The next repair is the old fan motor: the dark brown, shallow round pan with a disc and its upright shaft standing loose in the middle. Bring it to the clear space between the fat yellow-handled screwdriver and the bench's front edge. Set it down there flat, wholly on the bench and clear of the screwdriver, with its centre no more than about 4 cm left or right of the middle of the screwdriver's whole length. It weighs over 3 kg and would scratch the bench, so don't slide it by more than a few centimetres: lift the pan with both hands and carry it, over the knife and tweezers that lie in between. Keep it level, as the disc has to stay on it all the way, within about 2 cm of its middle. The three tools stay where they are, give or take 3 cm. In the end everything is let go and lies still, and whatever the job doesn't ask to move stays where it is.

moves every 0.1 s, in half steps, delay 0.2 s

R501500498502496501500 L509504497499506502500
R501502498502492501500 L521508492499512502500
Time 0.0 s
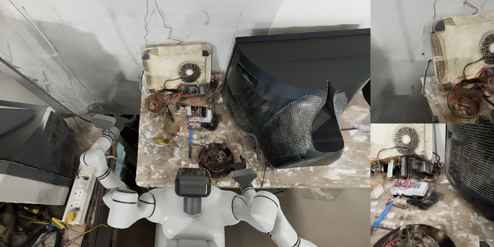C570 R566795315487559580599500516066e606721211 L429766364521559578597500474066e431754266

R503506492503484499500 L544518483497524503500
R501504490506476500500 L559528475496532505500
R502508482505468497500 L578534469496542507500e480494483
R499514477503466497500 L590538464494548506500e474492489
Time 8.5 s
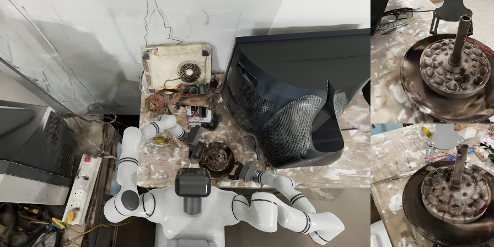C570 R564813302449581529550501586067e624718235 L524813324553580473455500411066e448719314

R462468527509502511500 L545466471490500486500
R463468528509500511500 L547466471492500487500
R463468528509502511500 L547466471492500487500
R455460527508500513500 L539460471490498486500
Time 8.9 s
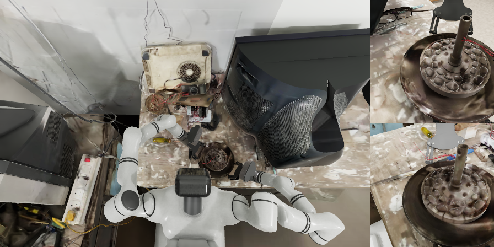C570 R564813302449581529550500587067e624718235 L524813324553581473454500411066e447719314

R448454529508498513500 L531456470489496488500
R431450530508494513500 L510456470491490489500
R417450534511490512500 L494458468493486489500
R398450534510484514500 L473462466493484489500
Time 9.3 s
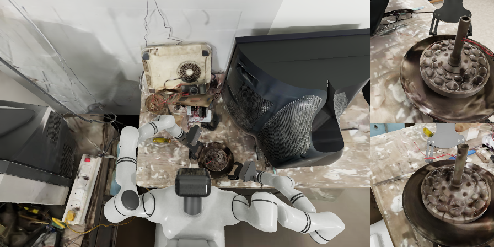C570 R562812302448581527548501588067e624718238 L521811323554580475457500410066e441717313

R389452537510480514500 L464466467493480489500
R376452537511478516500 L452472467495478490500
R367454534511476518500 L445476467495476490500
R362452530509476518500 L443476469494476492500
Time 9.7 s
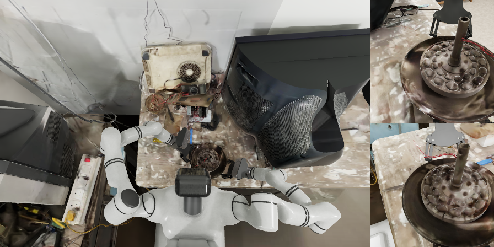C570 R550811304446581520536501593067e624723247 L507809319557580482470500405066e424713308

R360454528509474518500 L443478469496476492500
R358454527509474518500 L445476469497474491500e422494424
R356454522506474519500 L447478470497474491500e429496416
R357454520506474521500 L449476470497476491500
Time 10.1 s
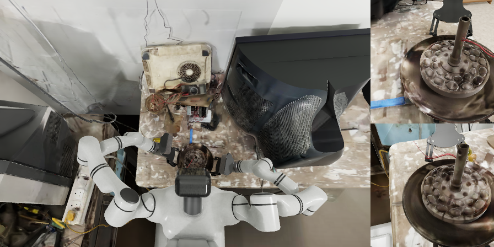C570 R533810306443581510519501598067e619730263 L488810314559580492486500401066e407708296

R357452518504476520500 L452476472497476489500
R355452511502476520500 L455476470496474488500
R355452505502476520500 L456476469496474488500
R360454504500478519500 L463476471496476488500
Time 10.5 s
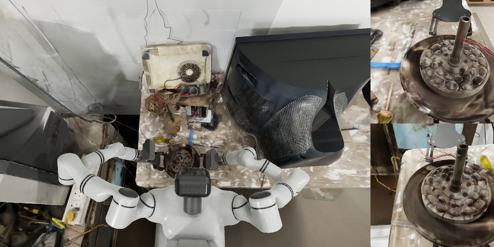C570 R515810310442581500501500600067e608736280 L470810309560580503503501400066e395706278

R365456500498478520500 L471478474496478488500
R377464495498482520500 L486484479496482486500
R385464492498486520500 L494490481496486486500
R403468487496490520500 L511492487494490485500
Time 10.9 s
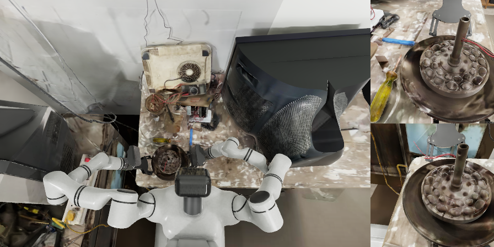C570 R500811312442581492486500599067e595738292 L455811305558580512518502402066e391704264

R418472488496494518500 L526492492496494486500
R434476489498498518500 L540492500499498485500
R441476489498500518500 L546494502499500485500
R451478490497502516500e491502501 L543492504498500487500
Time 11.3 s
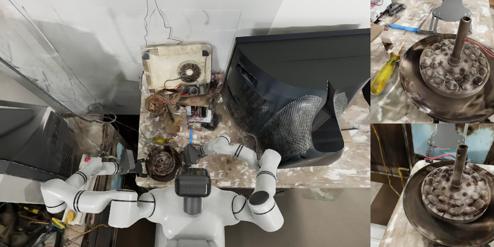C570 R494814312442581488481500598067e588739296 L449815303558581514523501403066e390706259

R456480492498502514500 L539492502499500489500
R465480493498500512500 L528496503499500491500
R473486498499500510500 L518498504500498494500
R484490499499500508500 L506500502499498496500
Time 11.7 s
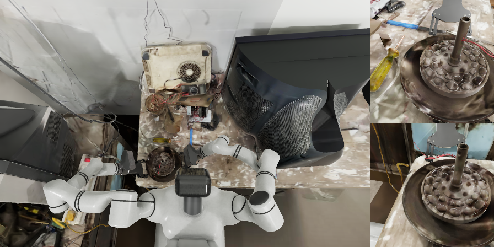C570 R495818312443581489481501598067e588739295 L450817302558580514523500403066e391709259

R492496499501502504500 L499502502501498498500
R492494499
R490492499
R490492499
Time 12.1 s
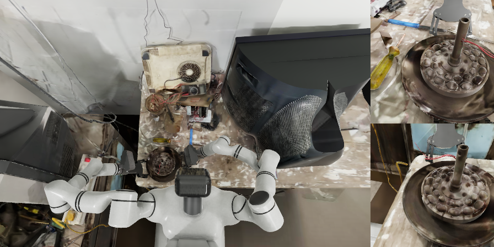C570 R495818312442581489481500598067e588739295 L449818303558580514524500403066e391710259

R490492499
R490492499
R490492499
R490494499
R490494499
R498492499 L494496498
R506490502 L486496498
R516476503 L477480494
R524464504 L470468490
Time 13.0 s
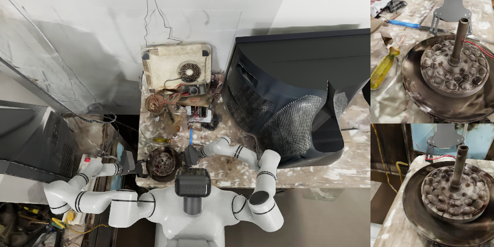C570 R496817313441580489481500598067e590738295 L449817303559579515524500403066e391709258

R524450504 L470452490
R529446507 L473442491
R525452508 L479446493
R521462507 L484456492
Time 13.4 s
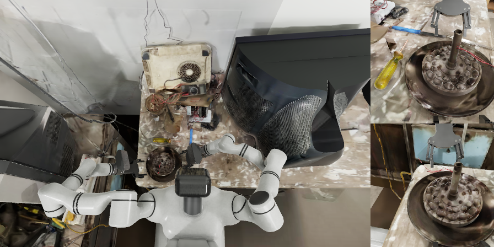C570 R498806313439579489482500598067e594735296 L445807302560579515524500403066e390702255

R515484505 L489478494
R511500506 L491496497
R511508504 L493502496
R511508504 L493502496
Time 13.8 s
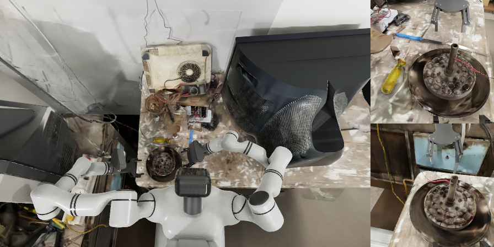C570 R499800313440579489481500598067e596731297 L444801302559579515524500403066e389696254

R509508503 L495502496
R509508503 L494502498
R508506503 L494502498
R506504502 L496502499
R504502501
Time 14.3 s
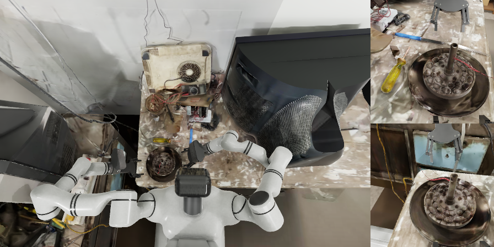C570 R500801313440580489481500598067e597731298 L443802301559579515524500403066e389696254

hold
hold
hold
hold
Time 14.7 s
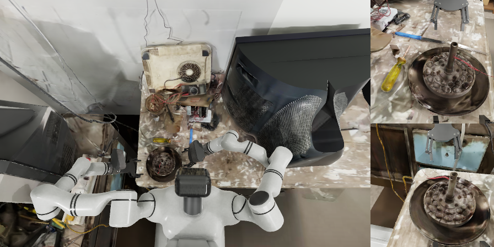C570 R500801313441580489482500598067e597731298 L443802301559580515524500403066e389696254

hold
hold
hold
hold
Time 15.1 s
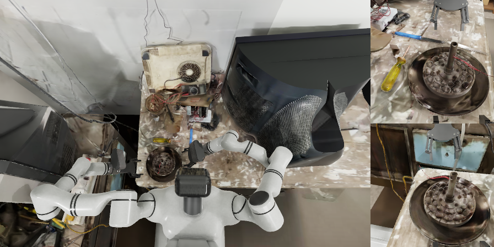C570 R500801313441580489482500598067e597731298 L443802301559580515524500403066e389696254

hold
hold
hold
hold
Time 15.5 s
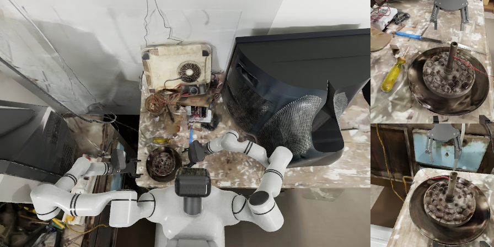C570 R500801313441580489482500598067e597731298 L443802301559580515524500403066e389696254

hold
hold
hold
hold
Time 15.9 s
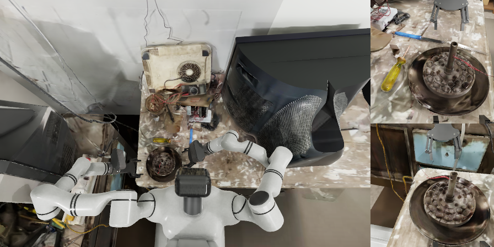C570 R500801313441580489482500598067e597731298 L443802301559580515524500403066e389696254

done
